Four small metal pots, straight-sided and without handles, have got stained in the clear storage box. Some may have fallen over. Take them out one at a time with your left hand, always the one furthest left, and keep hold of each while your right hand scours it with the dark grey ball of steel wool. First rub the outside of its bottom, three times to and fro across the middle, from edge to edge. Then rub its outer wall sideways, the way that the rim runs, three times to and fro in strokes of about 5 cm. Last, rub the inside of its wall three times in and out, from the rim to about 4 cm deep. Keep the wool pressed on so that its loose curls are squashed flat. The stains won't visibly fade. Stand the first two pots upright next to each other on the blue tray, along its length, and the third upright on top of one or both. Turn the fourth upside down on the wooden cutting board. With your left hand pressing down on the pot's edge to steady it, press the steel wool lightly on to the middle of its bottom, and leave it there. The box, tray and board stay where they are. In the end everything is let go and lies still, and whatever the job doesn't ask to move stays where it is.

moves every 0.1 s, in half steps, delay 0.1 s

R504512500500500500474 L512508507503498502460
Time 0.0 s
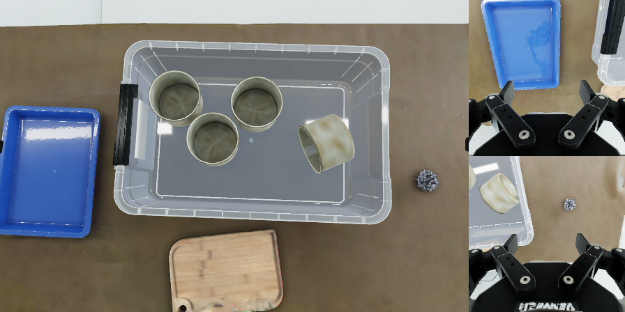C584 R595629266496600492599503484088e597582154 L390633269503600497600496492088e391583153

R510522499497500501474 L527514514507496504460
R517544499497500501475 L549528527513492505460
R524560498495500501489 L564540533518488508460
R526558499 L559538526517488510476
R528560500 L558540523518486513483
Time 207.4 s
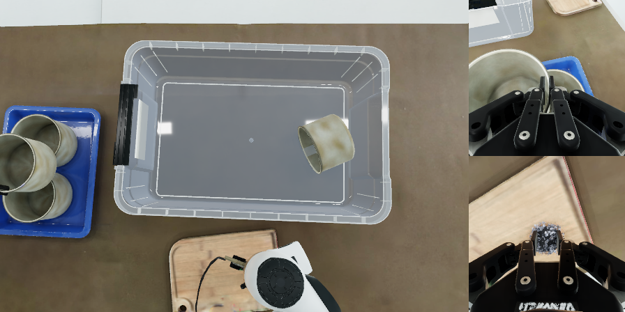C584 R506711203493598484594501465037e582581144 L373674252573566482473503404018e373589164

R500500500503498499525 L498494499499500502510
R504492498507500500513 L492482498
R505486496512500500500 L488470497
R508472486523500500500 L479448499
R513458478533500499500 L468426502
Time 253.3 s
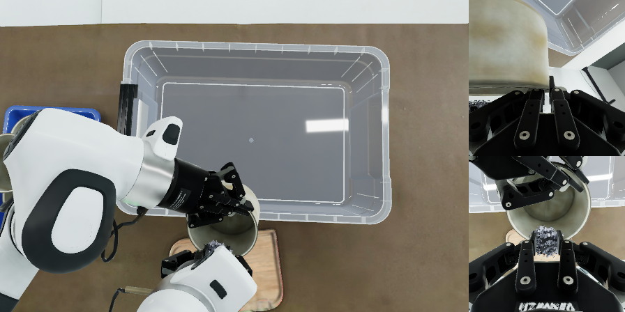C584 R488646225513597519599489491032e579582146 L502645242572563473561459568008e400584154

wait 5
R503518511500502500490
R504534525503504499490
R504546528
R503556530
R499546518
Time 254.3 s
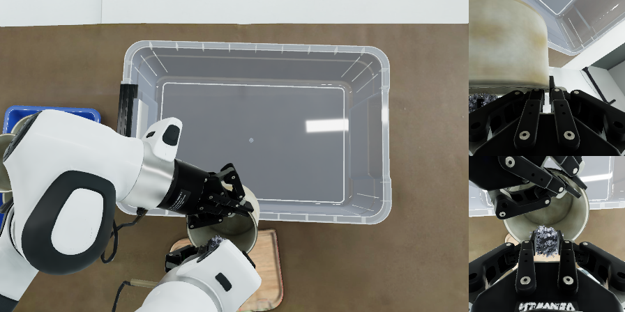C584 R490649228513597519599489489032e579582146 L501645242572564473561459567008e400584153

R494534506
R490528489
R488526477
R490536482
R494544490
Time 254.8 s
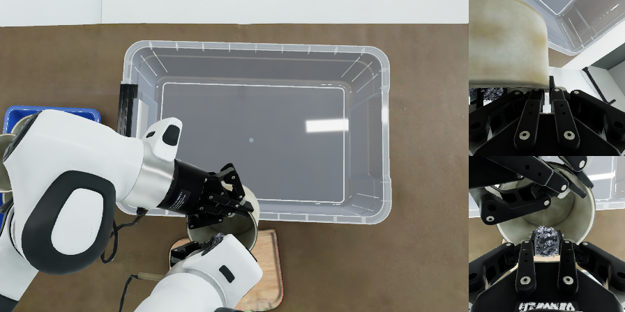C584 R489654227513597519599489490032e579582146 L501645242572564473561459568008e400584153

R499538495
R502540497 L501496505
R504540500 L501494505
R504542500 L501492505
R504540500 L501494505
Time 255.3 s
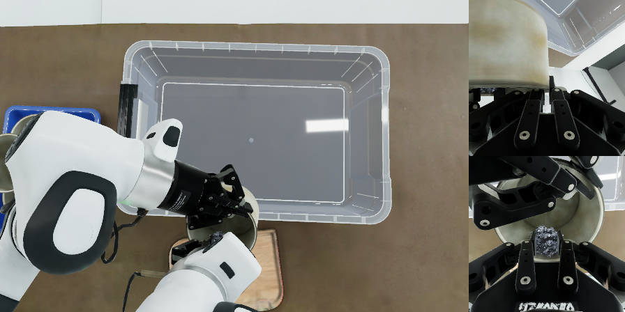C584 R489657228512597520599490490032e579582146 L501646242572564473561459568008e400584153

R503538499 L501494505
R503538499 L501496505
R501538498 L501498505
R500538500 L501498505
R499534497 L501498505
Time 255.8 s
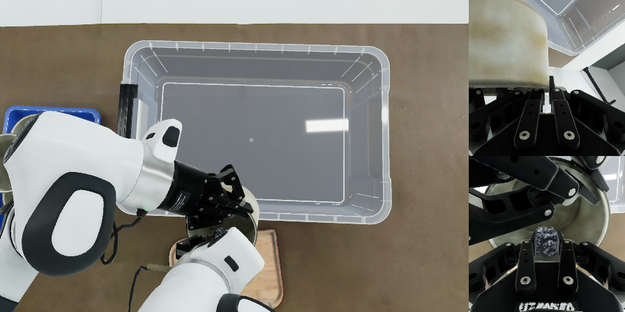C584 R490661230512597520599490490032e579582146 L501645242572564473561459568008e400584153

R499530495 L501498505
R497528494 L502498504
R495528492 L502498504
R496528491
R496528491
R496528491
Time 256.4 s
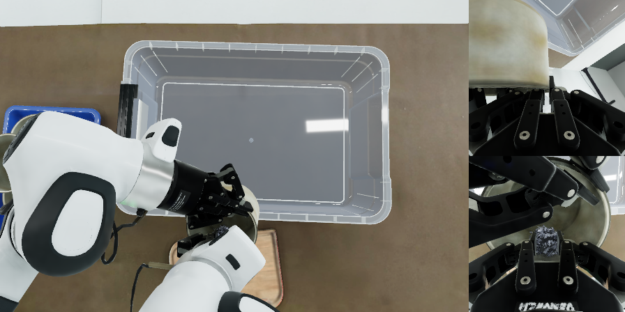C584 R491661230512597521599490490032e579582147 L501645242572564474561459568008e400584153

R496528491
R495514492
R494498494
R492488490
R490478485
R489470479
R487464474 L499508497
R485460470 L499510497
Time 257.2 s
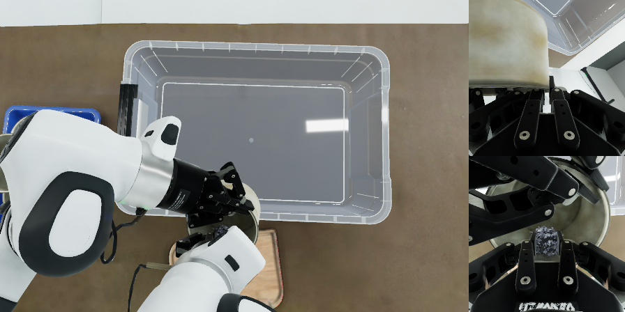C584 R490658231512597521599490490032e579582146 L502643243573564475561457567008e400584153

R484456472 L498510496
R489478479 L499508495
R494500487 L499506495
R500520493 L499504495
R500534496 L499502495
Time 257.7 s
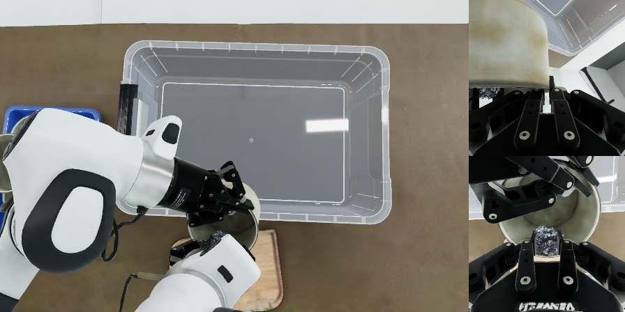C584 R489654228513597521599489490032e579582146 L502645243573563474561458568008e400584154

R502542501 L499500495
R501548505
R502550508
R501550510
R498528503
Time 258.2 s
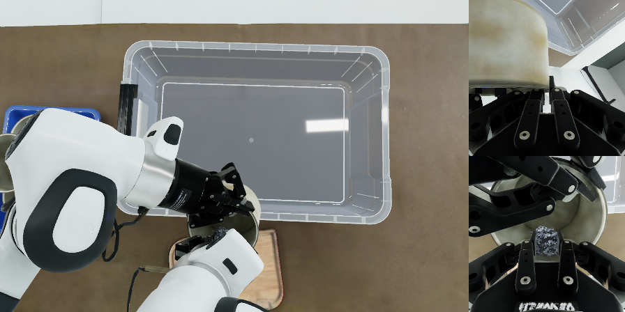C584 R491659230513597521599489490032e579582146 L502645242573563473561459567008e401584154

R492508498
R488490488
R486478485
R484468479
R484458476
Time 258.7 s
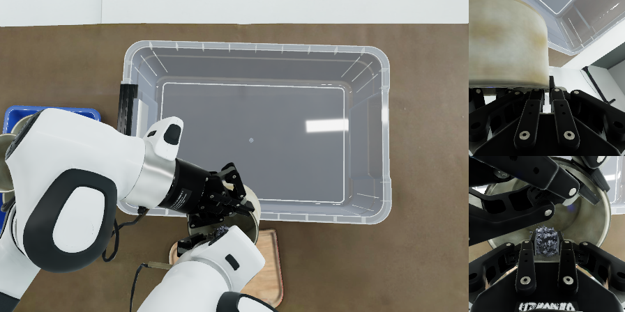C584 R491660230512597521599489490032e579582147 L502645242573563473561459567008e400584154

R485454477
R487452478
R493474484
R496498491
R499518495
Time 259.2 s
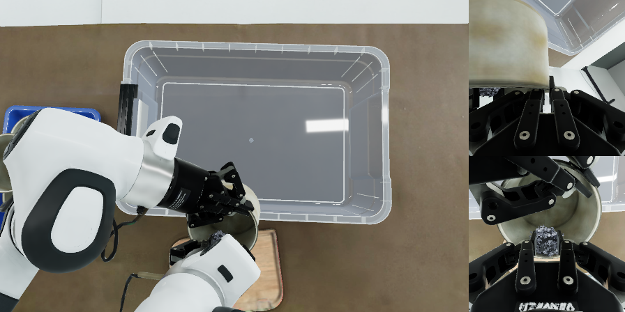C584 R489654228513597521599489490032e579582146 L502644243573563473561458567008e400584154

R500530496 L499504497
R502540501 L499504497
R502548504 L498504499
R502550508
R501550510
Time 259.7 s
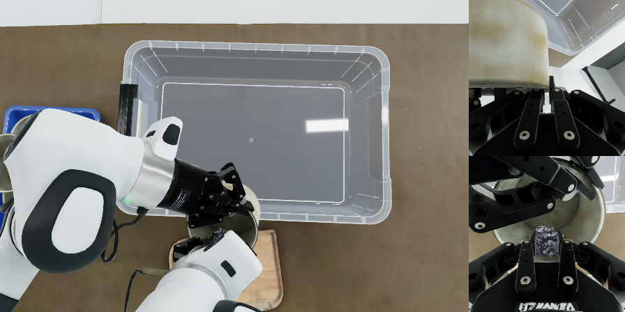C584 R490658230513597521599489490032e579582146 L502645242573563473561459568008e400584154

R498528503
R493506496
R488488488
R488478486
R486468480
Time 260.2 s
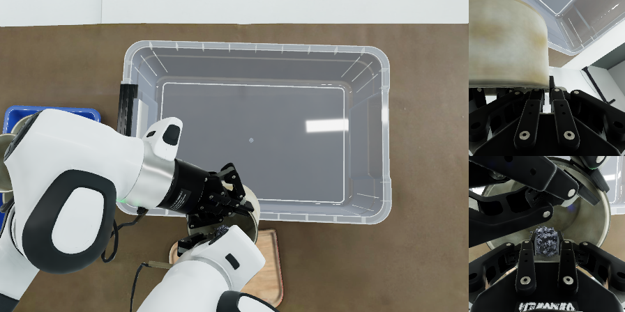C584 R491660230512597521599490489032e579582147 L502645242573563473561459568008e400584154

R485460477
R486458476
R488462477
R491472481 L500504500
R494480483 L501504498
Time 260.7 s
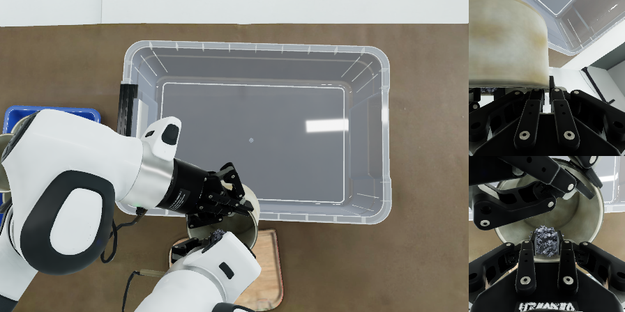C584 R489655229513597521599489490032e579582146 L501644243573563474561458568008e400584153

R495488485 L501504498
R496490486 L501504498
R496490486 L501504498
R496490486 L501504498
R495490488
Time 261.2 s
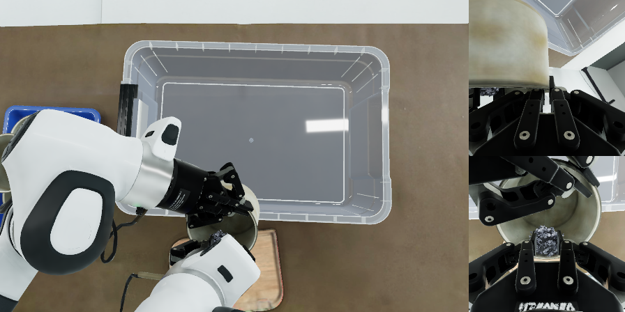C584 R489654228513597521599489490032e579582146 L501645243573564474561459568008e400584153

R496494491
R497498494
hold
hold
hold
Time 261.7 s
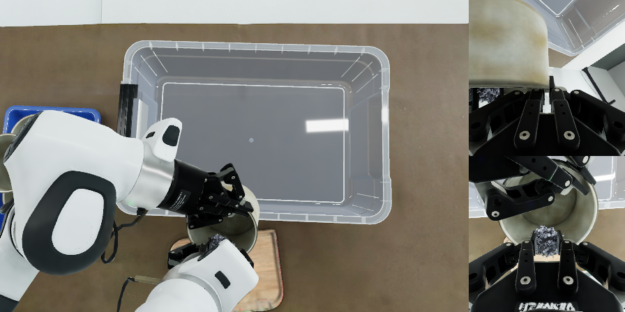C584 R489653227513597521599489489032e579582146 L501645242572564473561459568008e400584153

R497480498
R494456499
R491446495495490504490 L496498502501502498492
R488442493491478507490 L493498500502504497492
R493442491489464510490 L481494496506510494492
R502438492487456513490 L472492493511516490492
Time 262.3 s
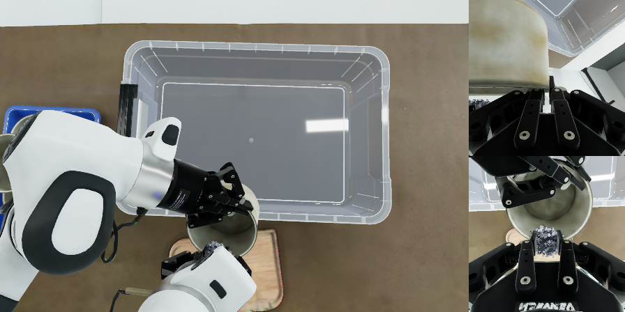C584 R487646224511598518599490494032e579582145 L501645243573564474561458567008e400584153

R517436494489450514490 L463482476516524484492
R533434496491448515490 L458472457519530479492
R549444496493448517490 L464464432523532472492
R560456496494448518490 L472462414527534467492
R573474494496448519490 L482468401529532466492
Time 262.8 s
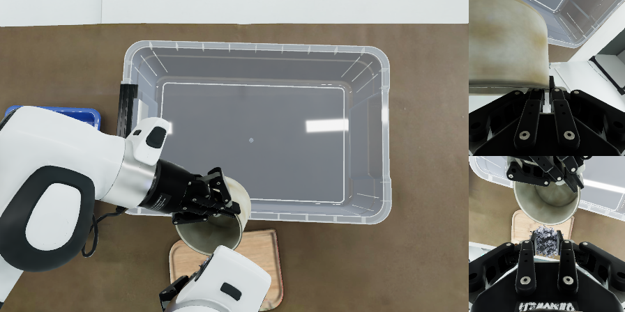C584 R489634220496599510596501529032e585581138 L495642240574560470566443549008e399583149

R579486496498450520490 L486474394530532464492
R581496497501450522490 L491480393531530463492
R580502498505450524490 L494486392531530463492
R579508500506450525490 L496494393532530461492
R577512499508450526490 L498498394532530461492
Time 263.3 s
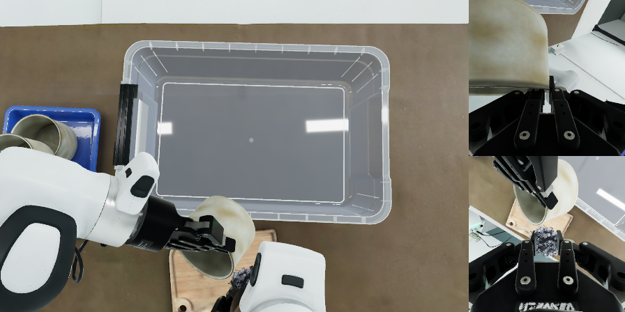C584 R500631217484599502582512555032e593579129 L494640225577554467562426524008e399581138

R575516498510452527490 L500504398533528459492
R575518495509452528490 L502508399533526459492
R571520493510452529490 L502514402534526458492
R571520493512452530490 L501518403534524458492
R569524494515454530490 L502524410534524458492
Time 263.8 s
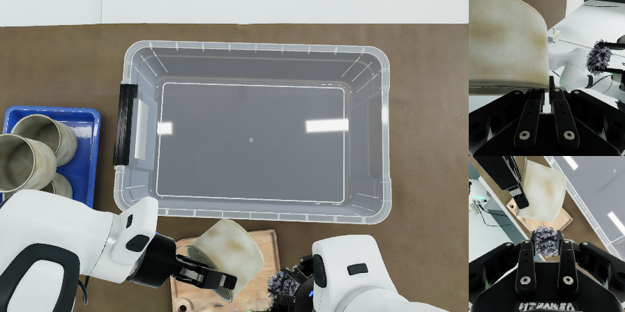C584 R515633215468595495555523580032e603581119 L494645209581546463546412492008e398582126

R567526493517454531490 L501528415535522456492
R562530493518454532490 L502534422535522456492
R562532493517456533490 L502538427535520456492
R557536494519456535490 L504542435536520454492
R554540495521458536490 L505544440536518454492
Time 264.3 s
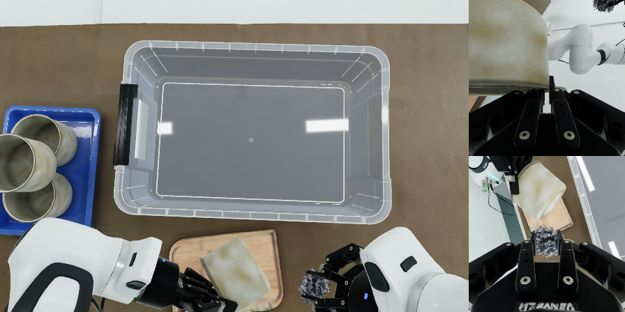C584 R526638213456589489527525593032e611583114 L494655198583538460527409468008e397582122

R547548495524458535490 L504546449536516454492
R540554496524460535490 L507550457536516454492
R530560497525462536490 L509554466536514454492
R522562499525462536490 L514558473536514451492
R512560500526466534490 L516564481536512451492
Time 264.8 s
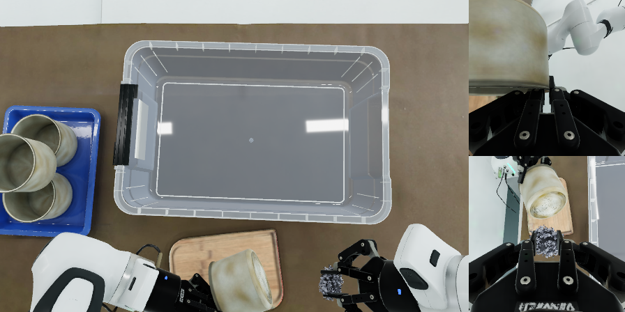C584 R534647212443581483496517598032e619585112 L493667189586530458502418443008e397582124

R505554503526470531490 L517566487533512452492
R502542504521478527490 L518568492533510452492
R501534505519482523490 L521568496533510452492
R502518508516490516490 L521568501534508450492
R503508511512496512490 L520566502533506452492
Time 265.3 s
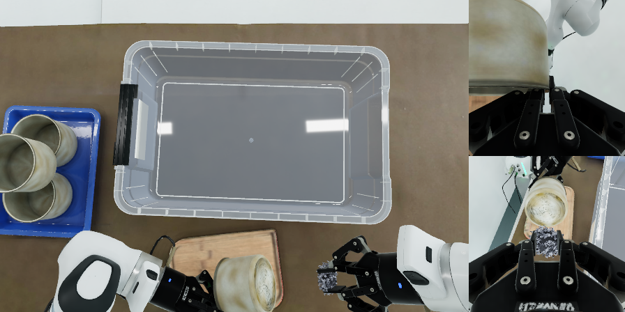C584 R535657210435573479475506597032e623586115 L493681185587521455477437426008e399582139

R502502513509500508490 L520544509523502460492
R502500513508502507490 L521534515520500466492
R502500513509504505490 L522526518519498467492
R504500514509504505490 L522520518518498469492
R504500509506502506490 L520518517516498470492
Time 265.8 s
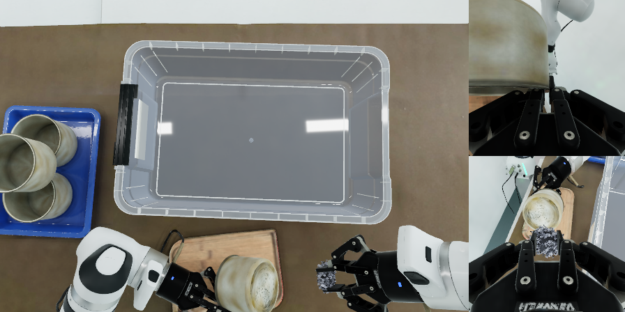C584 R535657211433572480474502597032e624586115 L493693183588513454463456418008e401585156

R503498502504502505490 L520516517514498473492
L520512517511496474492
L519506516508496479492
L517506515507496481492
L515508514507496481492
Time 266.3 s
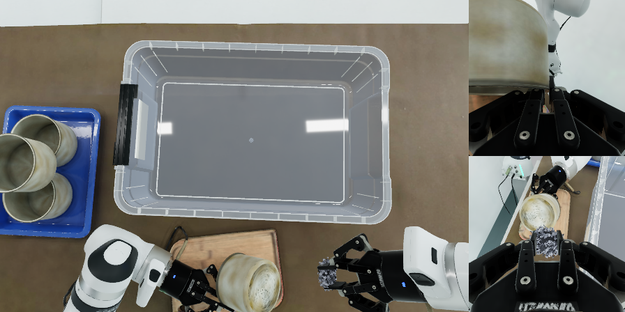C584 R535657212431571482475500597032e626587114 L493697184588510453459466416008e402587163

L515506514506496482492
L515506514503496483492
L513508513502496485492
L513508513501496487492
L513508513501496487492
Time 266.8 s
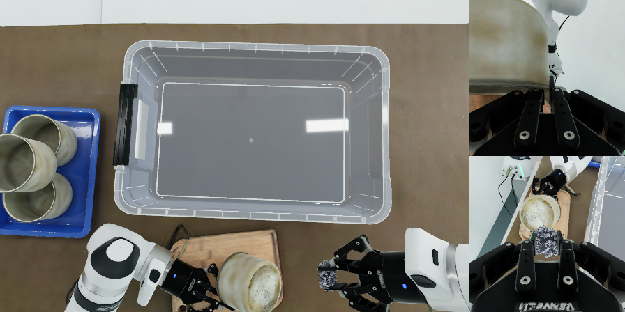C584 R535657211431570482475500597032e626587114 L494698184588508453457472414008e402588166

L512506512500496488492
L512504512499496490492
L512504512499496490492
L512504512498496492492
L510504511498496492492
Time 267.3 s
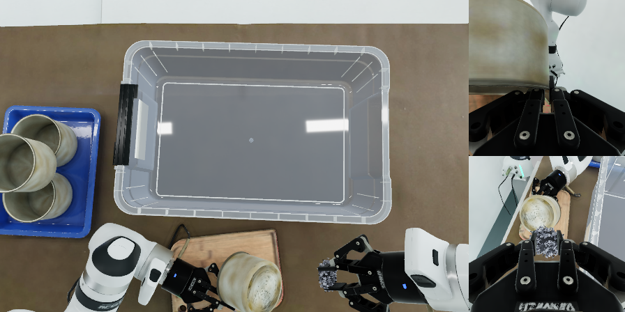C584 R535657211431570482475500597032e626587114 L494699184588507453456473414008e402589168

L511502509497496494492
L508500507
L507498504
L505498503
L504498500
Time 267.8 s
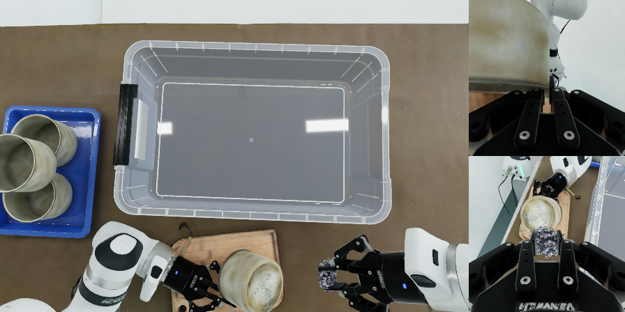C584 R535657211431570482475500597032e626587114 L495699185589503454457473414008e402591171

hold
R501502503
R501502503
R501502503
R501502503
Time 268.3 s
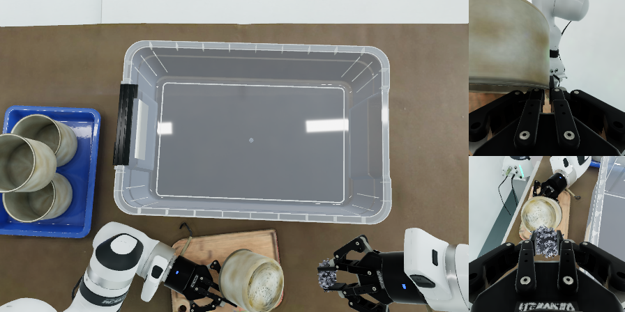C584 R535657211431571482475500597032e626587114 L495699186589503455457473414008e403591171

R501502503
R501502503
hold
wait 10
L498498499503500502520
L501500498506500506520
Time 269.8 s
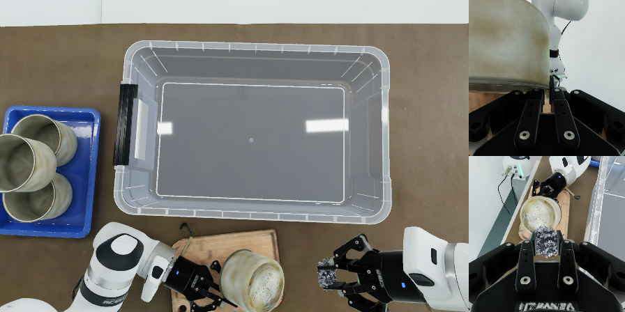C584 R535657212432571482475500597032e626587114 L495699186589503455457473414008e403591171

L498502499510500511520
L497502498515500514510
L492508498519502518500
L487514495522502525500
L478524494525502529500
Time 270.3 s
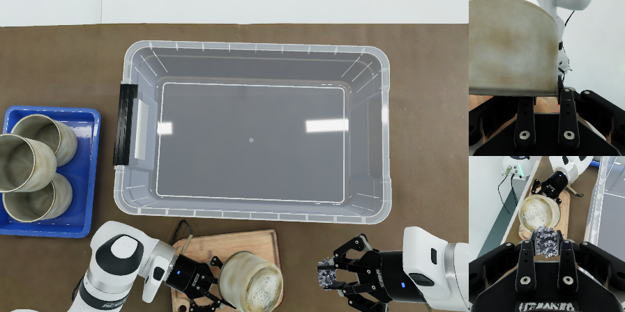C584 R535657212432571482475500597032e626587114 L496700188589514456459480411028e403588165

L470530496526504531500
L459534499527506532500
L449536500526508534500
L440536504526508534500
L434534505524508535500
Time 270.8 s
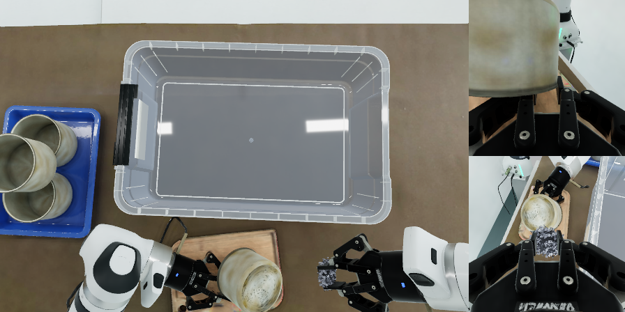C584 R535657212432571482475500597032e626587114 L492705190585535460460491409028e402585156

L428528508524510535500
L424524511524510535500
R486506496 L419512515520508533500
R470510492 L414502519518508529500
R444520485 L420486509510504522471
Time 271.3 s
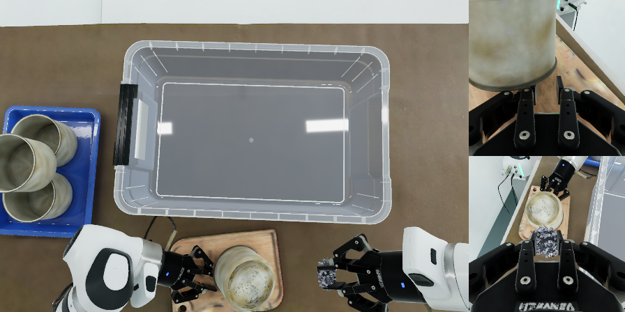C584 R534657211432571482475500597032e625586115 L481709196573558464456501410028e400582146

R421528481 L428474499503502515471
R422532482 L443476487498500511473
R419538480 L454468480495502509489
R417538479 L459462478495502509500
R412538476 L462454478493502508500
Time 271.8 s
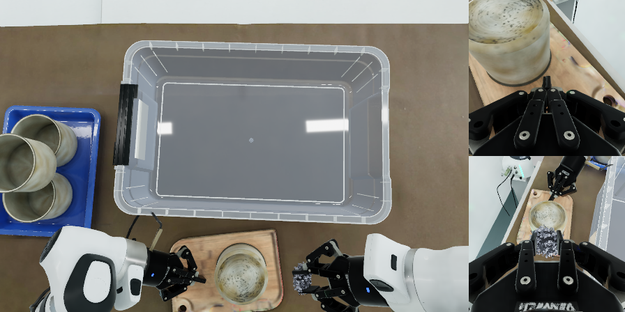C584 R523661209433572481473500596032e622584118 L475704198571562467456503410000e398581137

R431530480 L466464480493502508500
R429532479 L472456481493500508500
R426532480 L475448483495500509500
R418536477 L480438483495500509500
R432532481 L480448486495502509500
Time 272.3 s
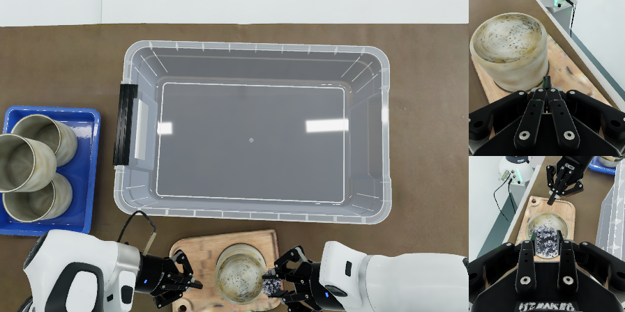C584 R507667204432571481474500596032e617582124 L474692197571562467456503410000e396581127

R440536483 L492454490495502509500
R449534488 L499464495495502509500
R454530491 L504472498492502509500
R457526493 L506480497492502509500
R463520496 L505486496492502509500
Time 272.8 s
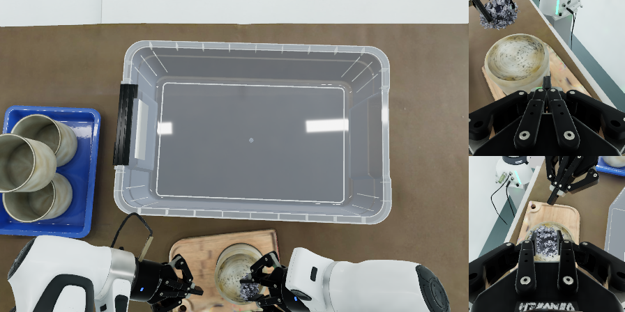C584 R498674201433571481474501597032e611581129 L477683197572562468456504410000e395582120

R472518500 L504494493494502510500
R478516501 L504500493494502510500
R485516503 L504504493494502510500
R486518504 L503506495494502510500
R486518504 L504506498494502510500
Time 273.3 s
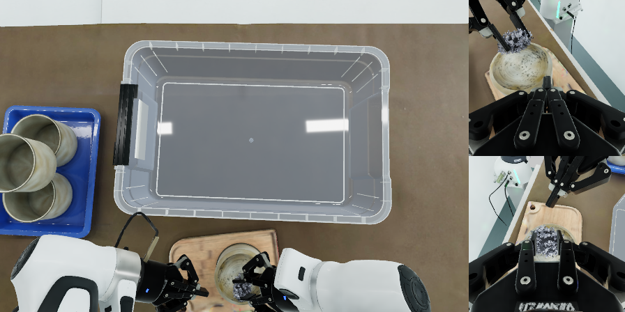C584 R495677201433571481474502597032e608580131 L479681197571562467455504411000e395582120

R487518502 L505508499494502510500
R490512501 L503510499494500510500
R490508501 L497512501492500509500
R492502502 L495514501493500508500
R492500502 L492516502495500509500
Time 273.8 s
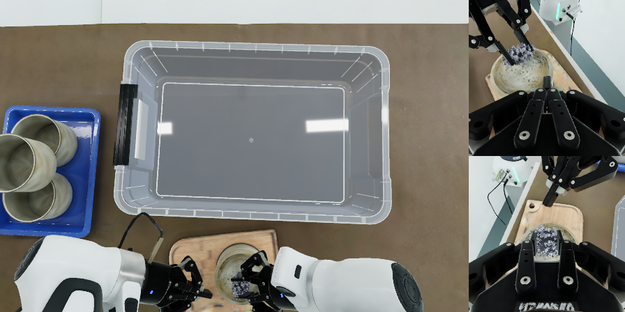C584 R495680201433572481474502597032e607580133 L481680197571563467455504411000e395582120

R492498502 L492516502495500509500
R492498502 L492516502495500509500
R495500501 L492516502495500509500
L495514504496500507500
L497510505
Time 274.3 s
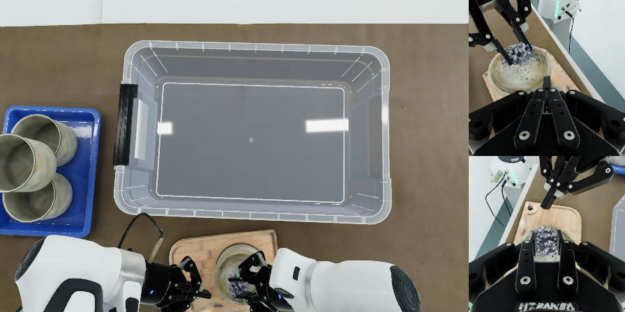C584 R493679201432571482475500597032e606580133 L480681196569564466455501411000e395582120

R504502500 L499508506
R505502499 L500504507
R504500498 L501502505
R502500497
hold
